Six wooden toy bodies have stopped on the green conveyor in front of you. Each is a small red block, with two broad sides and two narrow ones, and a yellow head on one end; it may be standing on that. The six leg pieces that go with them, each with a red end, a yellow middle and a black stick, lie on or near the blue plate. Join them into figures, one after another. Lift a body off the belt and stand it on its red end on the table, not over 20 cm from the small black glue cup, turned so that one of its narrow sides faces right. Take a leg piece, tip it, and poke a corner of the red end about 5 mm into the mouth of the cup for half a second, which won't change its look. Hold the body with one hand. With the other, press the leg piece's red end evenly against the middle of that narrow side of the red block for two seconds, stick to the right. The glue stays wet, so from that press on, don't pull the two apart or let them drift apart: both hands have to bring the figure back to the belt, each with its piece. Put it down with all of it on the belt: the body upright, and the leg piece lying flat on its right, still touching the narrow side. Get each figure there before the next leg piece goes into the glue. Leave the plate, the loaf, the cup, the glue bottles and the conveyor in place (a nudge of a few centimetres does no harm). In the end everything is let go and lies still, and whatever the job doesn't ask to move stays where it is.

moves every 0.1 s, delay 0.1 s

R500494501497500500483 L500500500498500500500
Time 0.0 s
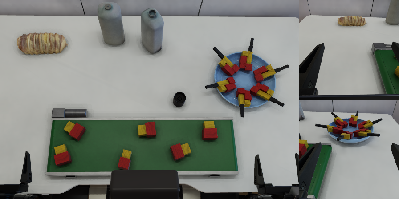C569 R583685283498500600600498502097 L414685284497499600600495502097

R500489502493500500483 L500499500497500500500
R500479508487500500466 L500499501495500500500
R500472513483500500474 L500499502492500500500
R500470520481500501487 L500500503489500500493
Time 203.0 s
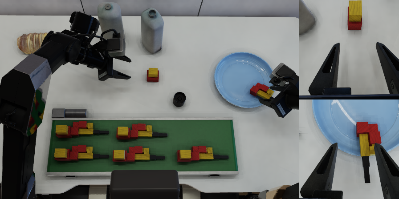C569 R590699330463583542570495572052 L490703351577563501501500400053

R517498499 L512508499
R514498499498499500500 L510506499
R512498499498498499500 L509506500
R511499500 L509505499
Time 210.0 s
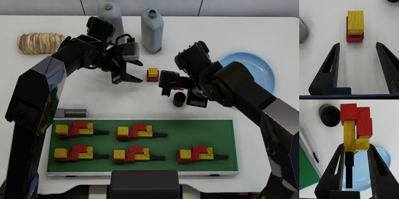C569 R532690333493591541516460590031 L497707351577564500501500400053

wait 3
R502502497500501501490
R503506495
R505509491501502500490
R505509489
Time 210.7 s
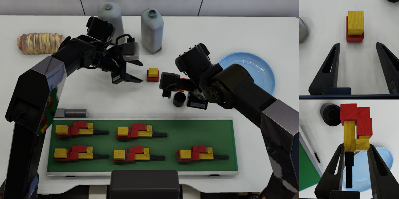C569 R534692331494591541518460590031 L497707351577564500501500400053

R504508489
R503505493
R502505497
R500506500
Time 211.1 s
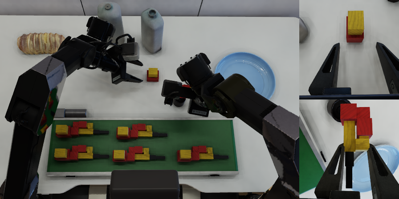C569 R535695328494591542518460590031 L497707351577564500501500400053

R500508500500501501490
R500508500
R500507500
R500507500
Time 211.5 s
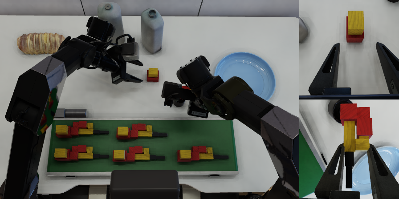C569 R535697328494591542518460590031 L497707351577564500501500400053

R500505500
R501502500
hold
hold
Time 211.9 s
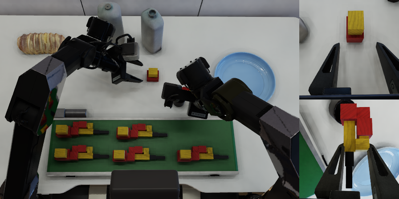C569 R535699328494591542518460590031 L497707351577564500501500400053

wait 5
R499495500
R499490500
R499481502500499502490
R499475504499499504490
R499481511497497509490
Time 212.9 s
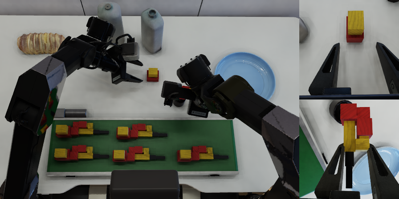C569 R534693328491591540518462591031 L497707351577564500501500400053

R498491517496496513490
R501501521494496514490
R500507522494495515490
R500511523494496515490
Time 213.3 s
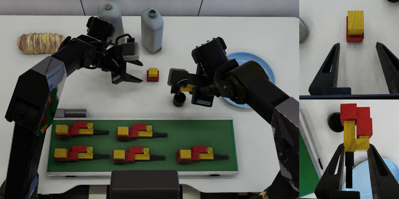C569 R532692334469590531516473595031 L497707351577564500501500400053

R501513522494496515490
R500516522493495515490
R501518523493495515490
R500522523493495515490
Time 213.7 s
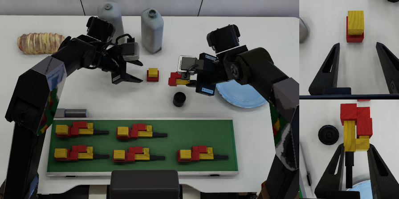C569 R530697341447583518511486598031 L497707351577564500501500400053

R501524522494495514490
R502517514496498508490
R502515512496499506490
R499511511498497508490
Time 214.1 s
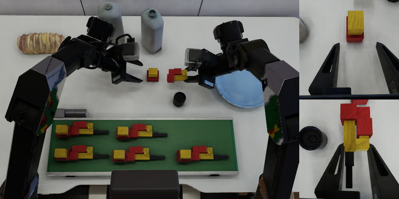C569 R530705347436576510508494600031 L497707351577564500501500400053

R500514512497498507490
R501514509496498505490
R501508507498498504490
R501506505499499503490
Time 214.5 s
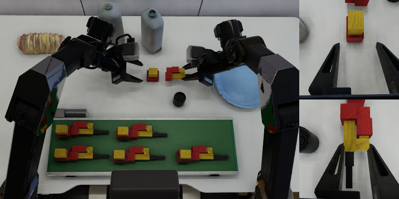C569 R529710350428569504503499600031 L497707351577564500501500400053

R501506504499500503490
R501506504499500503490
R501507505499499503490
R501507505499499503490
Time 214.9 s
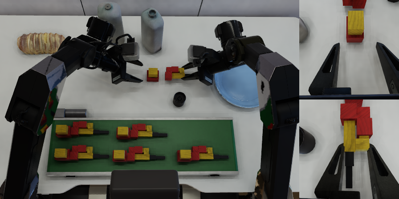C569 R529711352425566502502500600031 L497707351577564500501500400053

R501505504
R502502502
hold
R501499501
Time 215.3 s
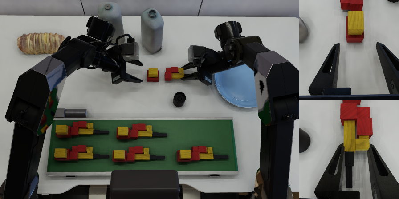C569 R529713352424565501502501600031 L497707351577564500501500400053

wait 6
R497502500 L505504500500500501500
R494504500 L510507501
R491506499499501500490 L515512501500502501500
R490508497 L517514502
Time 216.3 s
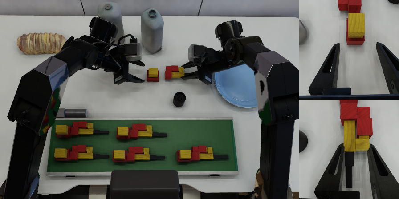C569 R528714353424565503504500600031 L500709351577564500500500400053

R492506496 L515516501
R496504497 L513515500
R498502499 L508510499
R498502499 L506507500
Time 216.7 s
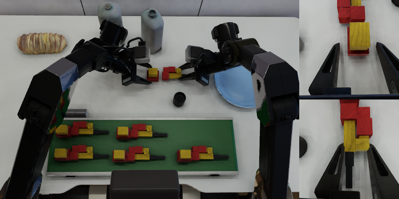C569 R527715353424564502503501600031 L504713351576565499499500400053

R499502499 L506506500
R499502499 L505506500
L504505500
L503504500
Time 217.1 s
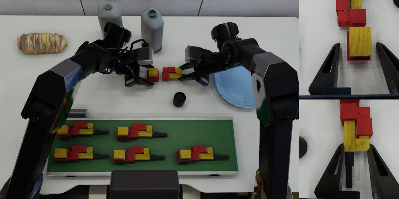C569 R527715352424565502503501600031 L506715351576565499499500400053

L502503501
L502502500
L501501501500500500460
L500500500500500500460
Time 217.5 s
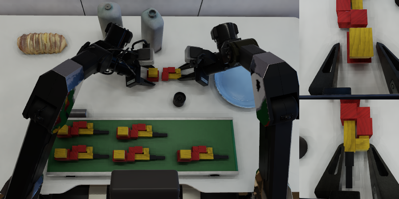C569 R526715352424565502503501600031 L507715351576565499499500400040

L500500500500500500460
L500501500500500500473
L500500500500500500473
L500500500500500500473
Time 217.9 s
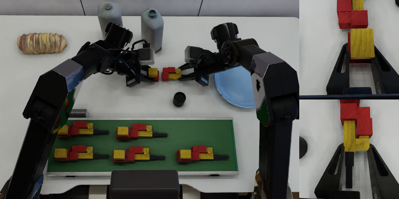C569 R526715352424565502503501600031 L507715352576565499499500400028

R497500500
R496500500
R495500500
R495500500
R495500500
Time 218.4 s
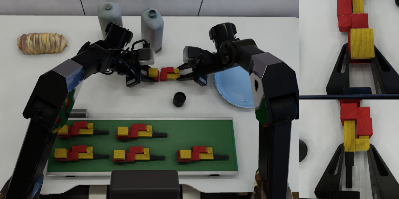C569 R525715352424565502503501600031 L507715352576565499499500400028

R496500500
R498500500
hold
hold
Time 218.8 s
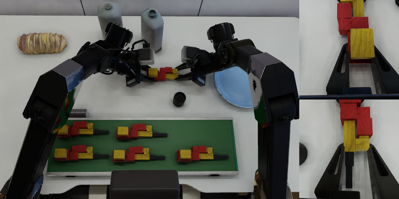C569 R524715352424565502504501600031 L507715352576565499499500400028

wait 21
R500496500 L500496500
R500493500 L500493500
R500485500 L500486500
R501479501 L501480501
R502474498 L503475498
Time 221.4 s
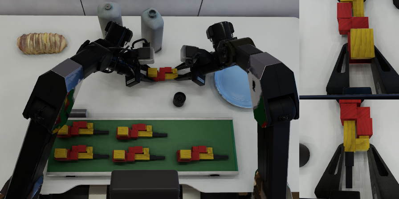C569 R524712352425566501503502600031 L507713351575566498499498400028

R504470495 L504472495
R507476487 L508477486
R510482482 L511483481
R512490476 L513488476
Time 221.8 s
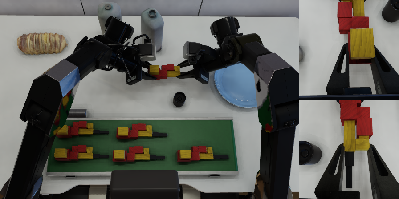C569 R526705348425566502504501600031 L509705347576566499500498400028

R512493475501500502490 L513490475
R512494474 L513491475
R512493474 L513491475
R512492475 L513492475
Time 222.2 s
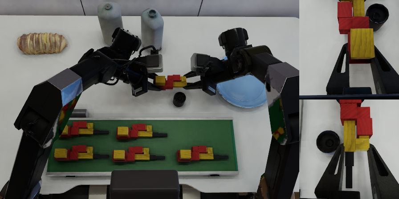C569 R530704338425566502503501600031 L513705337575566498500498400028

R512492476500499502490 L512492475
R512493475 L512492475502500500490
R512493475 L512492475
R512493475 L513492475
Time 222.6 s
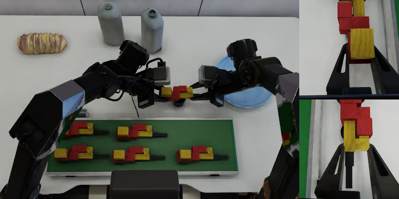C569 R534703329425566501502501600031 L517704328574567499500498400028

R512493476 L512493476
R512494476500500503490 L512493476
R512494475 L512493476
R512494475 L512494476501499499490
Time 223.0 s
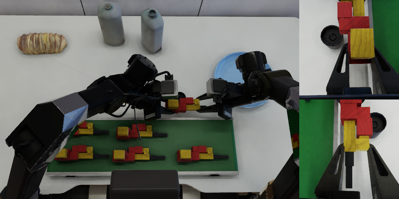C569 R539702319424565500501501600031 L522703318574567499500498400028

R512494475 L513493476
R512494475 L512493476
R512494475 L512493476
R511498477 L511497478
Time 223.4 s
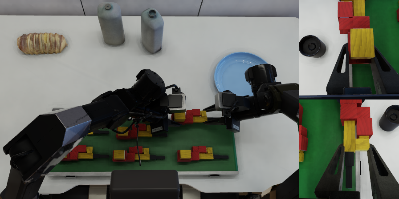C569 R542701311424565501501500600031 L525702310574567500502498400028

R510500481500500502490 L510500481
R507501488 L507500489
R504504493 L504503495
R503506496 L503505498
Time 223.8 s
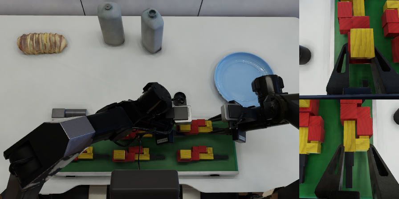C569 R545702305423564500500500600031 L528703304574567500501499400028

R503507496 L503506498
R503504498 L502503500
R502504499 L502502501
R502506500 L502504502
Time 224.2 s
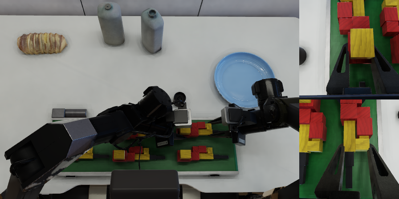C569 R545705304423564500500500600031 L528705303575567500501499400028

R502507500 L502505502
R502506500 L502504502
R502505500 L502503502
R502503500 L502503502
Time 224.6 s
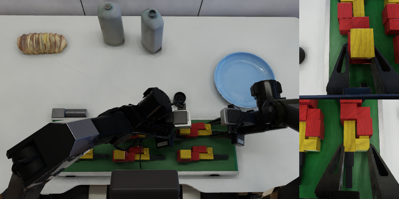C569 R545707304423564500500500600031 L529707303575566500501500400028

R502502499 L501502502
L501502502
L501502501
L501502502
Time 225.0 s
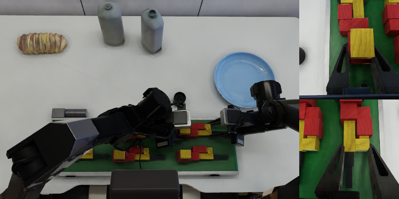C569 R545707304423564500500500600031 L529707303575566501501500400028

L502502502
L501502502
L500502501
L500502501
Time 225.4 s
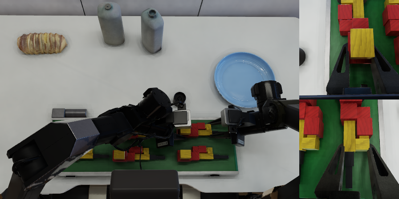C569 R546707304423563501501500600031 L529707303575566501501500400028

hold
hold
R500501500 L500502500
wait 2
R500501500500500500514 L500501500500500501515
R500501500500500500513 L500501500500500501515
R500501500500500500511 L500502500500500501513
hold
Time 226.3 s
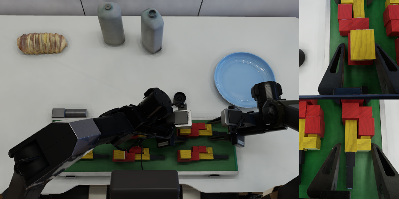C569 R546708304423563500501501600043 L529708303575566500501500400041

R500499502 L499498500
L499497500
L499498500
R502498500 L495494500
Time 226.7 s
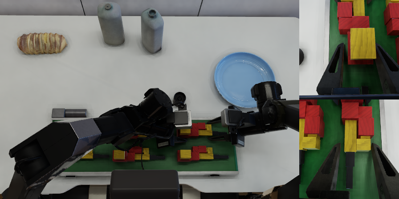C569 R546708304423563500501501600043 L529708303575566500501499400042

R503497500 L491491500
R505496501 L482482501
R507494501 L474476502
R509493501 L467474505501497499514
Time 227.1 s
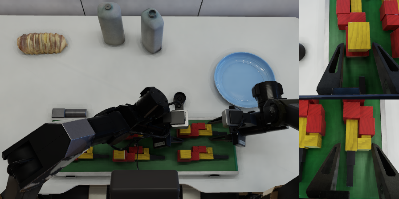C569 R547707304423563500500500600043 L524704303574567500500499400042

R509492501 L465474507502496499514
R509492502 L464476507502497500508
R510491502 L464478508502497500540
R512490502500502500500 L463481509502495500540
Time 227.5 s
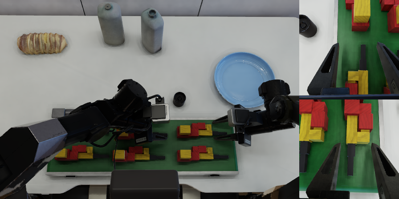C569 R550704304423563499499500600043 L511697305573568504504501400070

R513489503 L463483510502495501527
R509492503 L475486507501497500508
R508491505500504499514 L475486507501497500500
R510487507501505499514 L469487508502496501500
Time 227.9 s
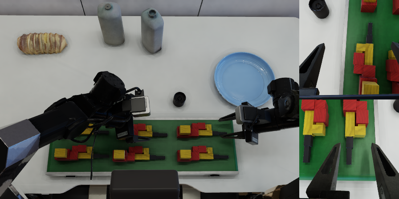C569 R553701304422563501501500600046 L501693308571570508509503400096

R512483509502506499507 L463486510502495501500
R509488506502504499500 L474488507502496500500
R508488507502504498517 L474488507501496500500
R509486509501506498517 L469488507501496501500
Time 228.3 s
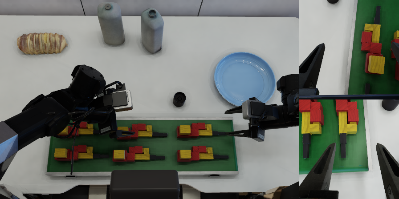C569 R557696307424564507507498600065 L489690311569571513513505401096

R511482512503507498509 L463486510502495501500
R508488508502505499500 L475488507502496500500
R508487508502505499524 L475487508502496499500
R509485509501506499524 L469487508502496500500
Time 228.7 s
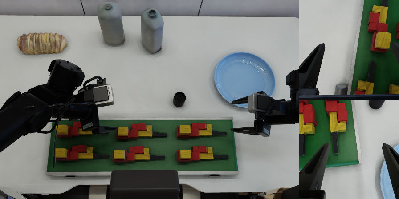C569 R559691311426565514514495599085 L477687313567573516517506402096

R510483511503507498512 L463486511502494501500
R507488507502505499500 L475488508502496500500
R507487507502505499500 L475489508501496500500
R509485509502507499500 L469488508501496501500
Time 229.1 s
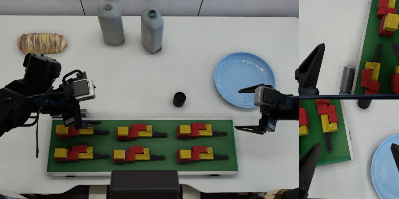C569 R562685314428566521521492597096 L466683316565573520521508403096

R511483511503507498500 L463486511502494501500
R508488507502505498500 L475490508502496500500
R508488507502505499500 L475490507501496501500
R509485509502506499500 L470489507501496501500
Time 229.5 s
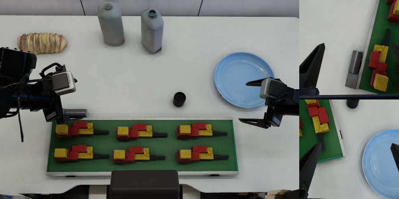C569 R565680318431566528528489595096 L455679318562575524525510404096

R511482511502507498500 L463487511502494501500
R508488507502505498500 L474492508501495501500
R507489506502504499500 L475493509501496501500
R507489506501505499500 L474493508501497501500
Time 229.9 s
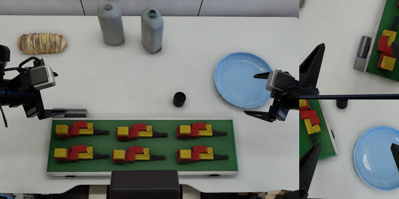C569 R568675321434567534534486593096 L444675321559575529529514405096

R507489507501505499500 L472492509500495500500
R506491505501504499500 L477494508500496500500
R505493503501503499500 L483496507500497500500
R504495502 L486497505
